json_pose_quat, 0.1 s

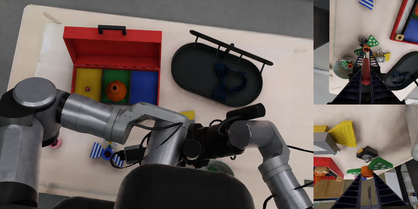R 218 -30 65, -17 59 -79, -96 -27 0, 27. L 213 -21 187, 1 -3 -100, 96 28 0, 18. Camera 137 10 1222, 18 2 -98, 14 -99 0
{"right": {"position": [0.218, -0.030, 0.065], "rotation": [0.198, -0.755, 0.569, 0.259], "gripper": 0.027}, "left": {"position": [0.213, -0.021, 0.187], "rotation": [0.015, 0.598, 0.801, -0.010], "gripper": 0.018}}

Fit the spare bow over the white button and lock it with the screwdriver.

{"right": {"position": [0.218, -0.030, 0.064], "rotation": [0.199, -0.755, 0.569, 0.259], "gripper": 0.000}, "left": {"gripper": 0.000}}
